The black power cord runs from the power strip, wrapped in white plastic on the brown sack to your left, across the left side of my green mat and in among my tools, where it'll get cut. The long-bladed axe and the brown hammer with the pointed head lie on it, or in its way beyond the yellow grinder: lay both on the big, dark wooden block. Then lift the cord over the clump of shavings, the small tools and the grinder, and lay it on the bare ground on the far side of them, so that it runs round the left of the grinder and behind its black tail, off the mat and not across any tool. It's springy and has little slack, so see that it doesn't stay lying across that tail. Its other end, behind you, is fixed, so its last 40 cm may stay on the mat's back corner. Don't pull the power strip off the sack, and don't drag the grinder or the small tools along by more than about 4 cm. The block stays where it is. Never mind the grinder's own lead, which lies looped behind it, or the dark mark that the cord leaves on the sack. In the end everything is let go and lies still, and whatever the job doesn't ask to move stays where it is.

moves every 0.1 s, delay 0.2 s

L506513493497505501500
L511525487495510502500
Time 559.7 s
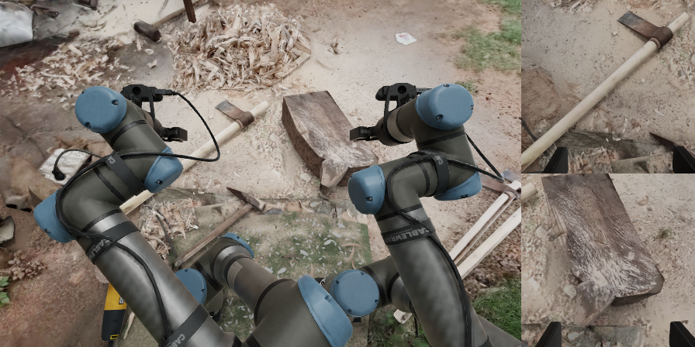C559 R578652370501588547600500498087 L434649370499587548600501501087

L521546476490519504492
L526557470488524506492
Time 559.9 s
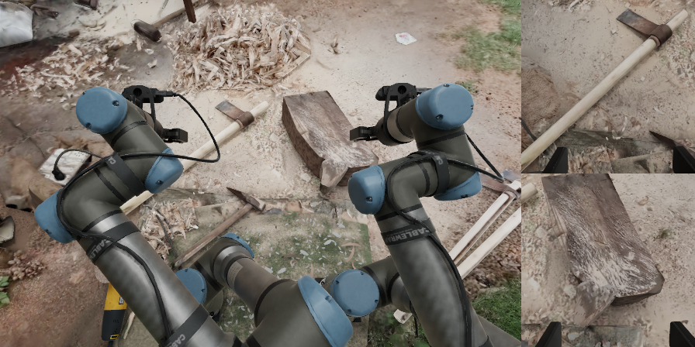C559 R578652370501588547600500498087 L435653368501589546600502495087

L530565465486528507487
L529565465486528507495
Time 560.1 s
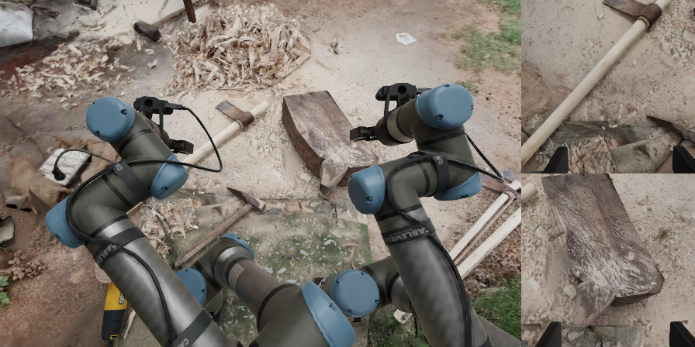C559 R578652370501588547600500498087 L440663363504592539598504481079

L529565465486528506490
L530566464486528506495
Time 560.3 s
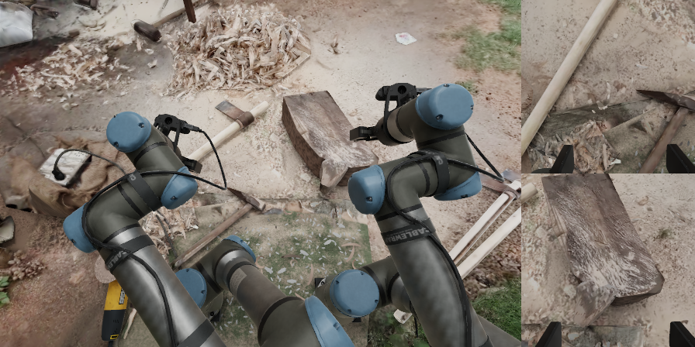C559 R578652370501588547600500498087 L445674356506595530593506463074

L529565465486527506490
L528564466486527507495
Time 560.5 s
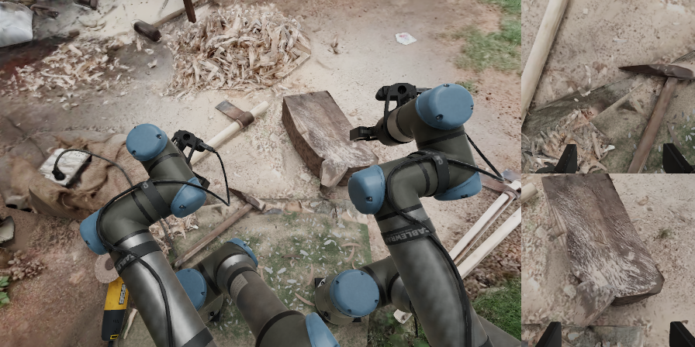C559 R578652370501588547600500498087 L450687350507598520585505447068

L522551473489522505493
L517539479492517504500
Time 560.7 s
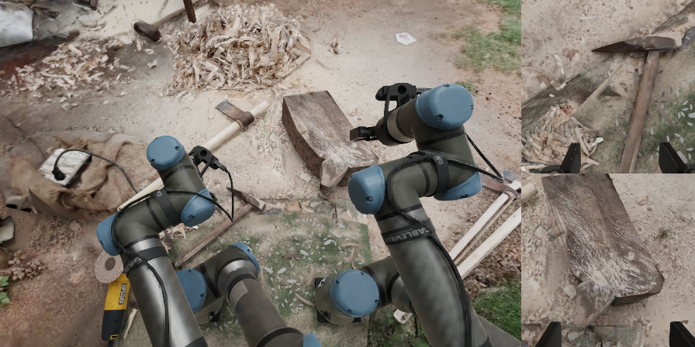C559 R578652370501588547600500498087 L455698343505599510574503433064

L509519490496508502500
L504509496498504501500
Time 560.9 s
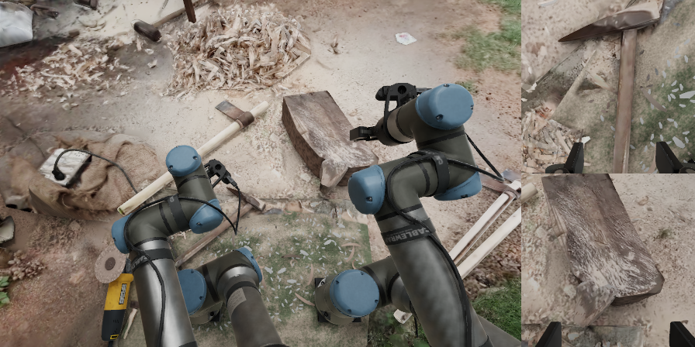C559 R578652370501588547600500498087 L458705340503600505567501426063

hold
hold
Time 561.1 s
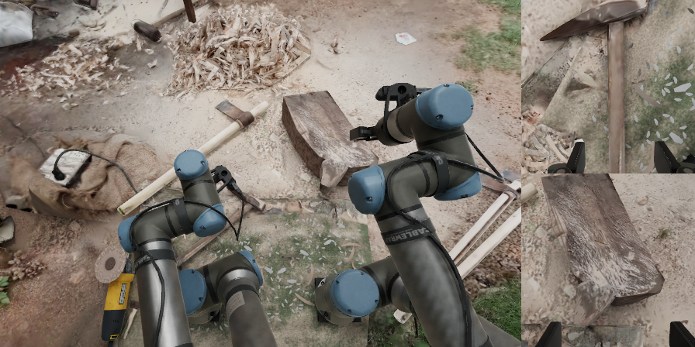C559 R578652370501588547600500498087 L460708338502600502563500423062

hold
hold
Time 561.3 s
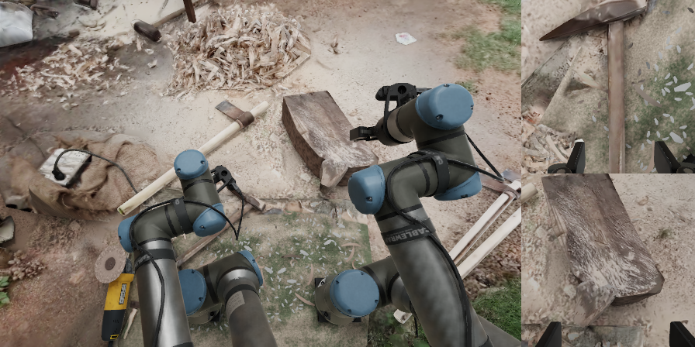C559 R578652370501588547600500498087 L460708338502600502563500422062

L504513502
L507527504
L512549507
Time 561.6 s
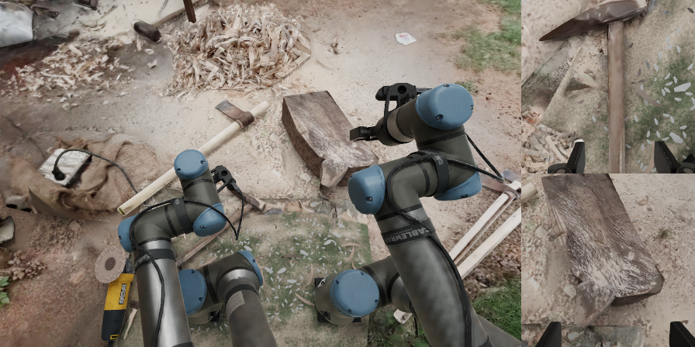C559 R578652370501588547600500498087 L460709338502600502563500422062

L514560509501500499500
L515564508
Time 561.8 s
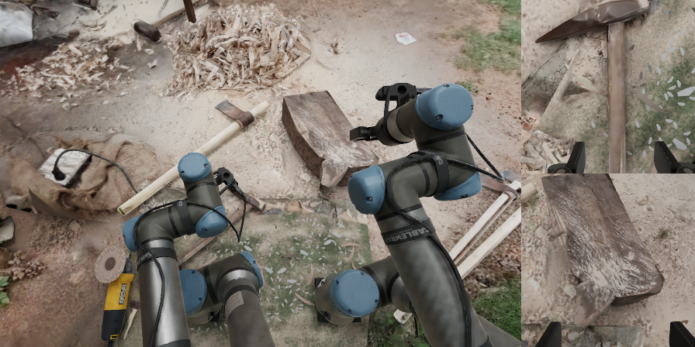C559 R578652370501588547600500498087 L461714339502600502563500422062

L514558507
L510544505
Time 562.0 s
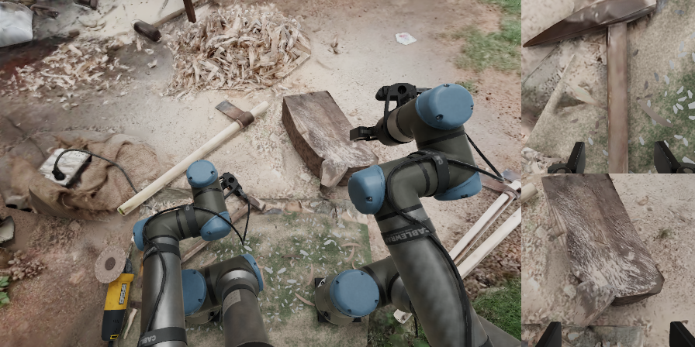C559 R578652370501588547600500498087 L464729341503600503563500422062

L506533503
L502524501
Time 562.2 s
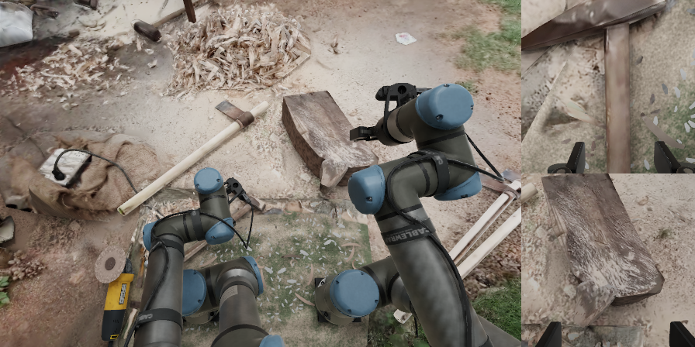C559 R578652370501588547600500498087 L467738343503600503563500422062

L501523500
L500515499500500500460
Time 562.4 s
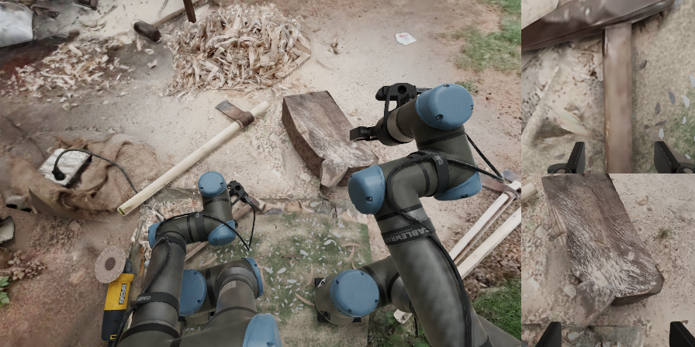C559 R578652370501588547600500498087 L467742343503600503563500422062

L500507499500500500460
L500500500500500500460
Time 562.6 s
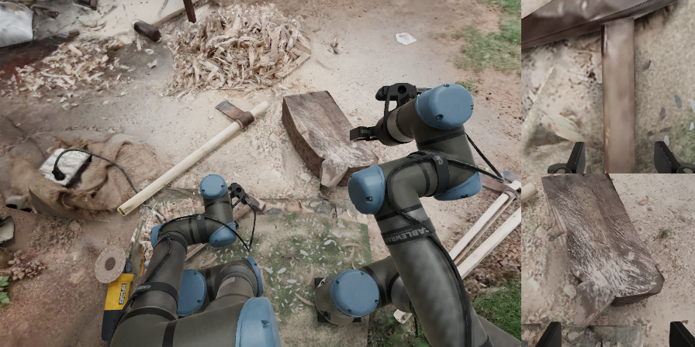C559 R578652370501588547600500498087 L467745343503600503563500422061

L500500500500500500460
L500500500500500500470
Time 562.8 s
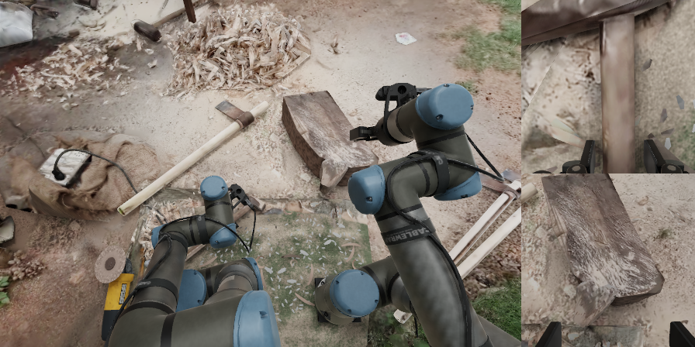C559 R578652370501588547600500498087 L467746343503600503563500422037

L500500500500500500472
L500500500500500500472
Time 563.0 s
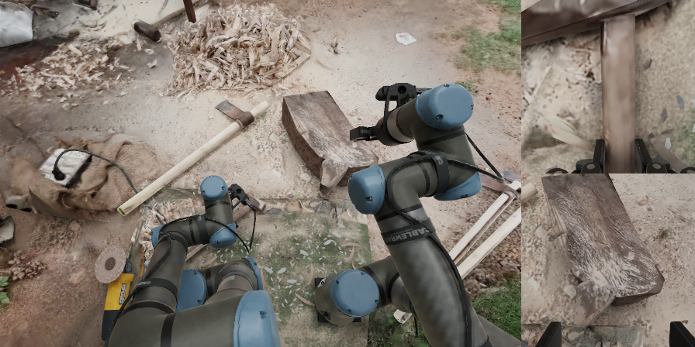C559 R578652370501588547600500498087 L467746343503600503563500422028

L500500500500500500472
hold
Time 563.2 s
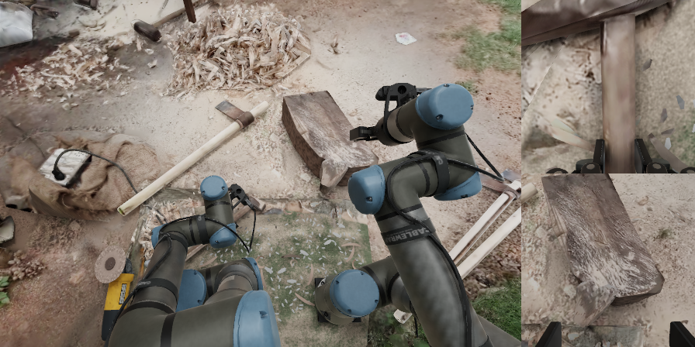C559 R578652370501588547600500498087 L467746343503600503563500422028

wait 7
L500488501
L501476501
L503460509
L506455515500499500490
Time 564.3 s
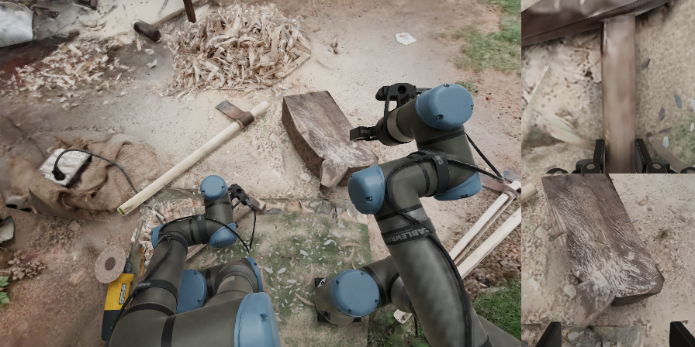C559 R578652370501588547600500498087 L467744343503600502563500422028

L509443526501497500490
L511437531500496500490
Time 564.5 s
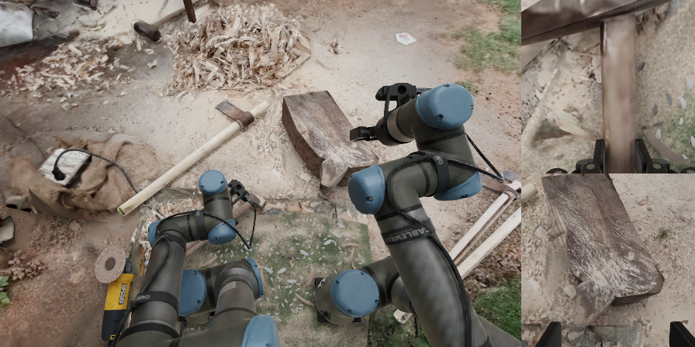C559 R578652370501588547600500498087 L468737344503600502563500423028

L517435537501494500490
L523439538500493501490
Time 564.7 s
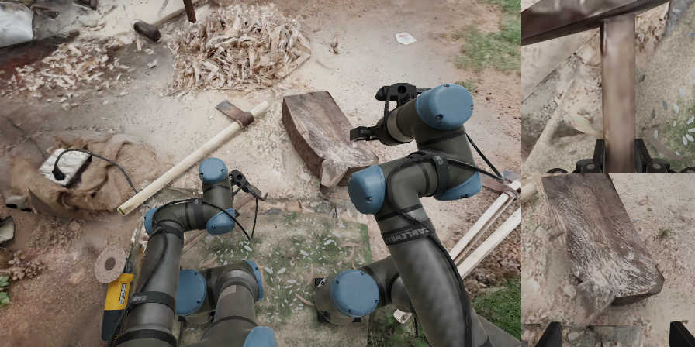C559 R578652370501588547600500498087 L470724350503600503565500424028

L536450540500488501490
L545457542499485501490
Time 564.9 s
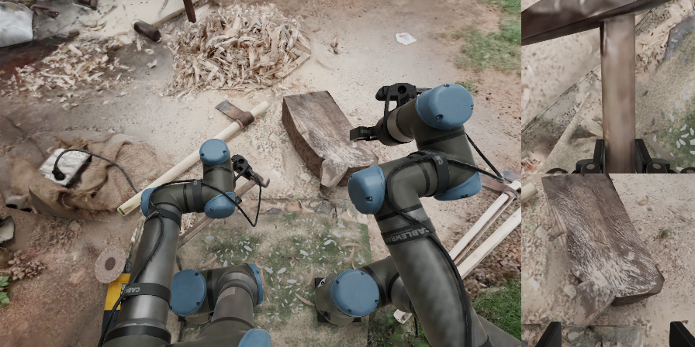C559 R578652370501588547600500498087 L473715355503600503568500426028

L554470541499481501490
L556476541499480502490
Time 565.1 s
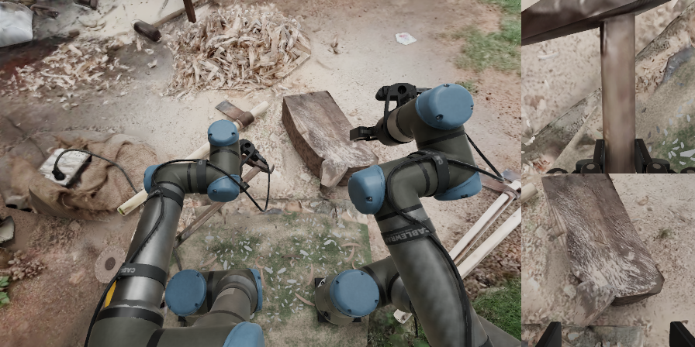C559 R578652370501588547600500498087 L480706363502600503573500432028

L561486539499478502490
L564489539499477502490
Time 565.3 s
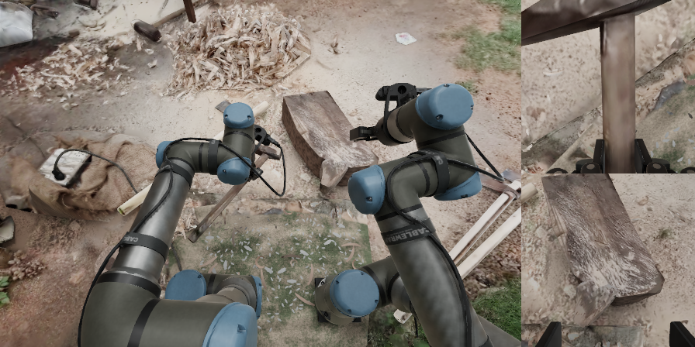C559 R578652370501588547600500498087 L490701370501600502581500441028

L566493538499477502490
L566494538499477502490
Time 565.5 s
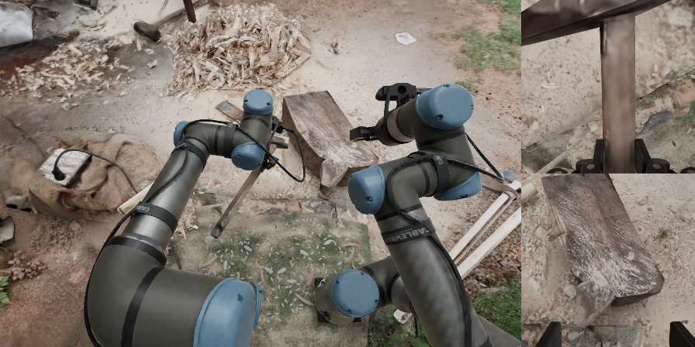C559 R578652370501588547600500498087 L501698377500600501588501453028

L565496538499477502490
L564496537499476502490
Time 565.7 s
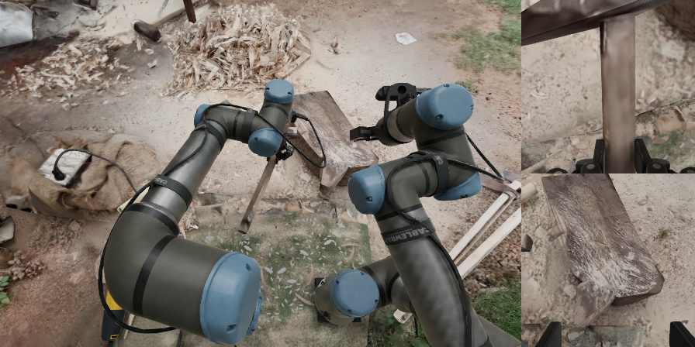C559 R578652370501588547600500498087 L513697384498600501594502466028

L564496537499476502490
L565496537498476502490
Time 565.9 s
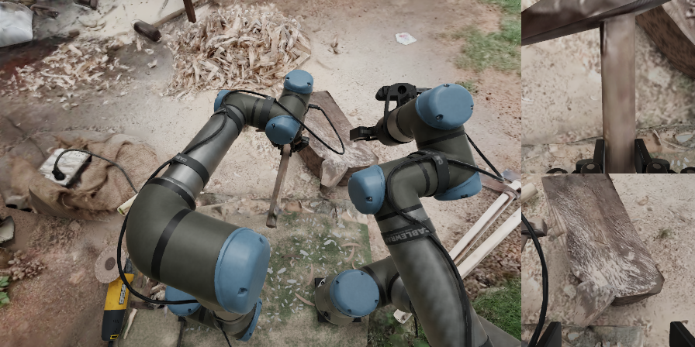C559 R578652370501588547600500498087 L525697391497600499598503481028

L567496538498477501490
L567496537499477501490
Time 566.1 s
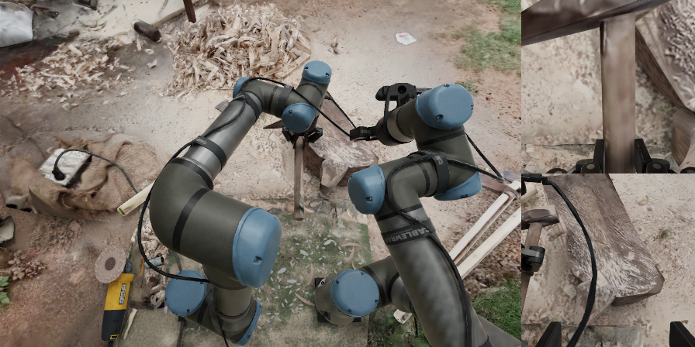C559 R578652370501588547600500498087 L539696399496600498600504500028

L559504533499479501490
L551511529499481502490
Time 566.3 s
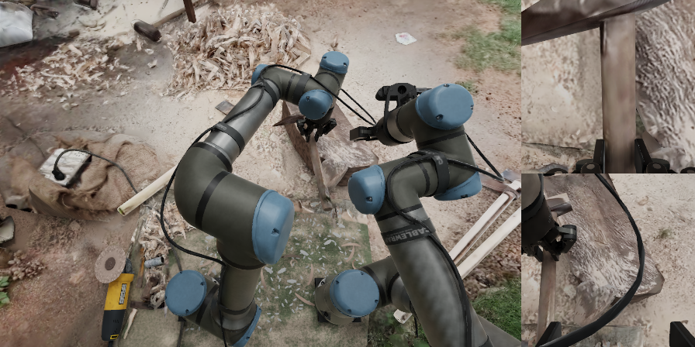C559 R578652370501588547600500498087 L552695406496600496599505514028

L529523517499489501490
L514529507500496501490
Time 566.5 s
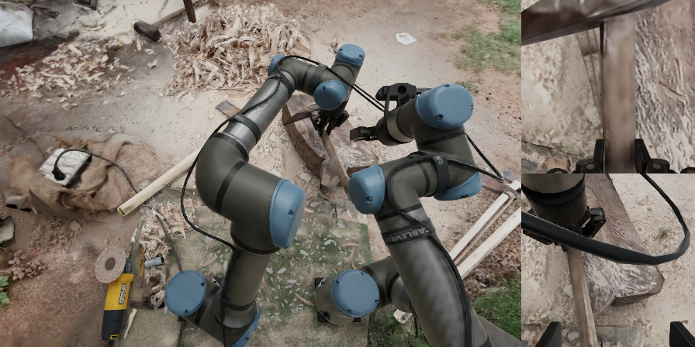C559 R578652370501588547600500498087 L561697412495600494596506526028

L501522499
L501508501
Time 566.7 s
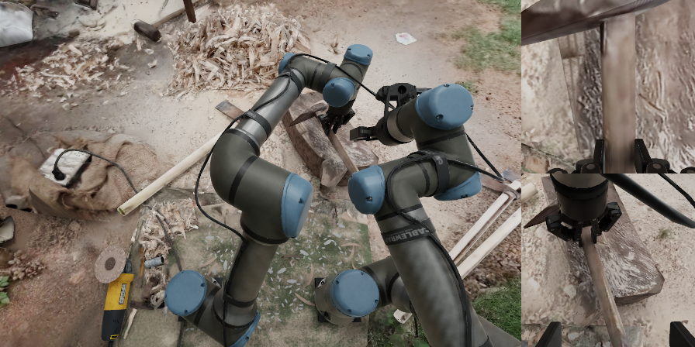C559 R578652370501588547600500498087 L564702413495600494595507530028

hold
hold
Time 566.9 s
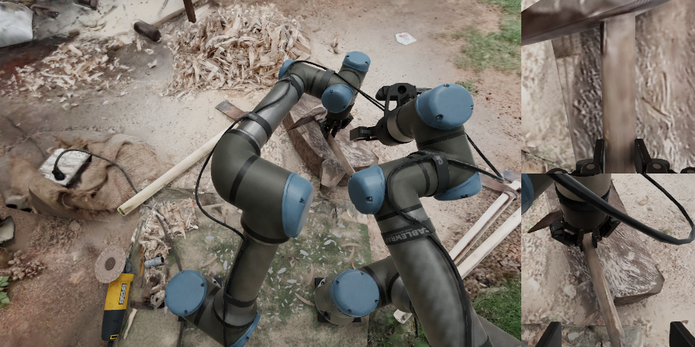C559 R578652370501588547600500498087 L565704413495600494595507530028

hold
L501510502
L502521503
L502525502
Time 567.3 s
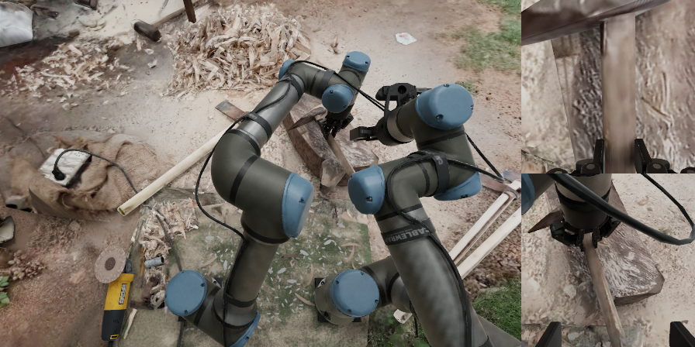C559 R578652370501588547600500498087 L565705413495600494595507530028

L502520501
L501514500
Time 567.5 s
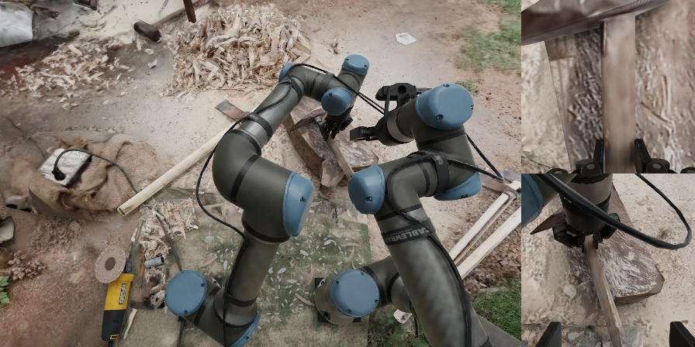C559 R578652370501588547600500498087 L565709414495600494595507530028

L500500500
L500500500
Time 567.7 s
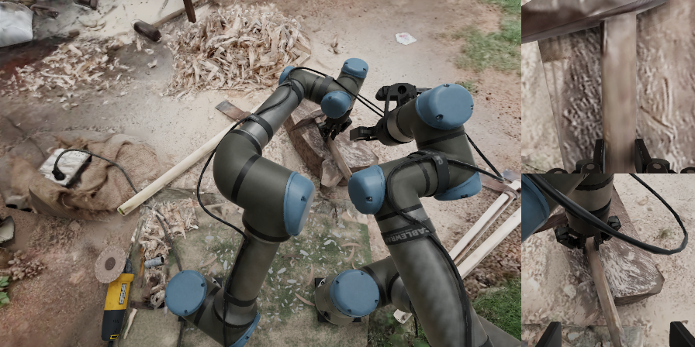C559 R578652370501588547600500498087 L565710414495600494595507530028

hold
hold
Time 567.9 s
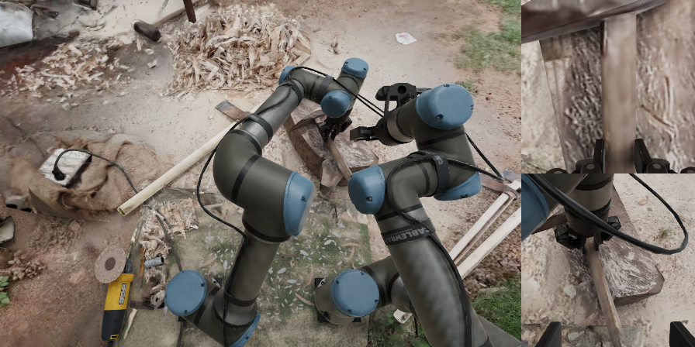C559 R578652370501588547600500498087 L565710414495600494595507530028

L500499499500500500532
L500499499500500500532
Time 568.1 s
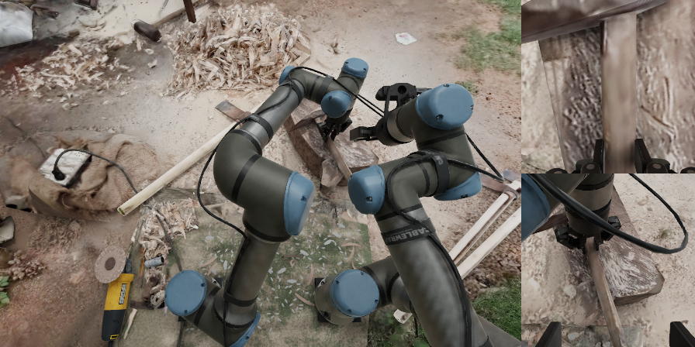C559 R578652370501588547600500498087 L565710414494600494595507530028

L500499500500500500532
L500500500500500500523
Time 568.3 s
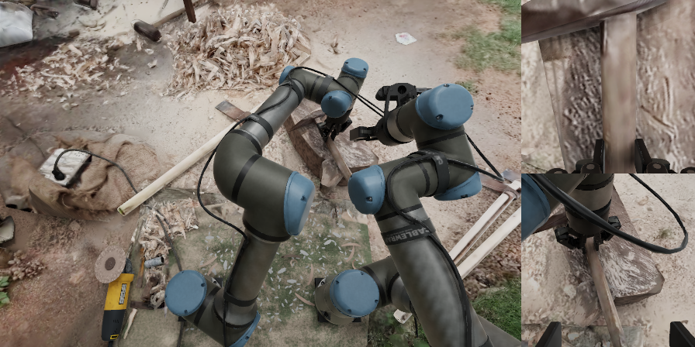C559 R578652370501588547600500498087 L565710414495600494595507530036

L500500500500500500511
hold
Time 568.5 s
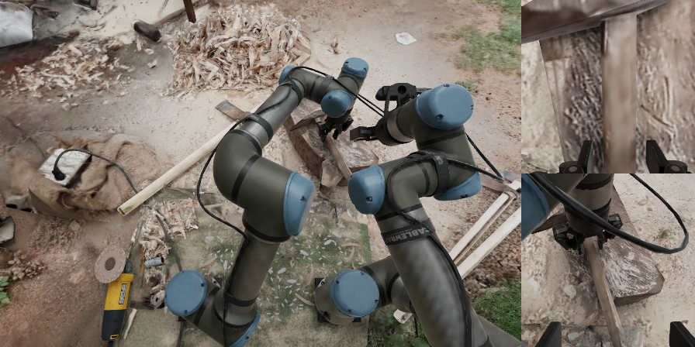C559 R578652370501588547600500498087 L565710414495600494595507530054

hold
hold
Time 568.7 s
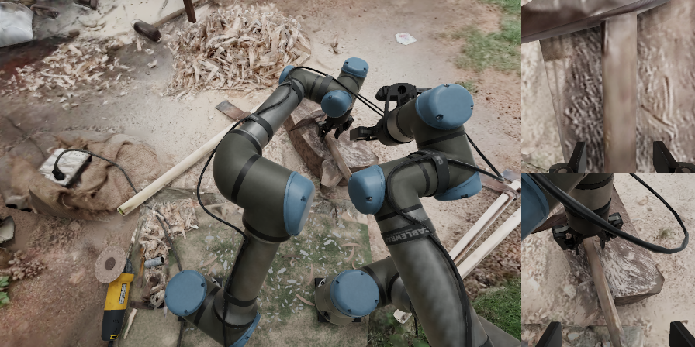C559 R578652370501588547600500498087 L565710414495600494595507530060

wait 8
L500486500
L500472500
L486455503501504499500
L472448507501507499500
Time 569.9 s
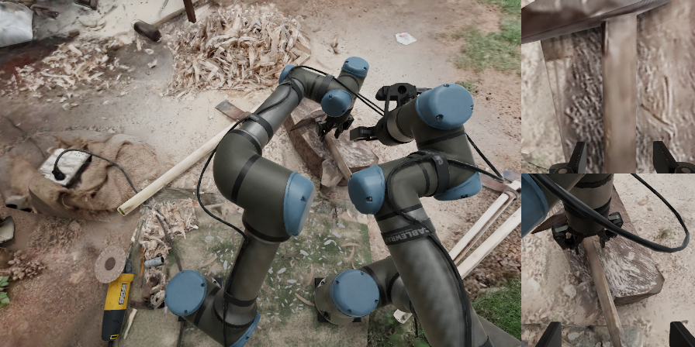C559 R578652370501588547600500498087 L565706414494600494595507530060

L446460513502513498505
L432476517502517498505
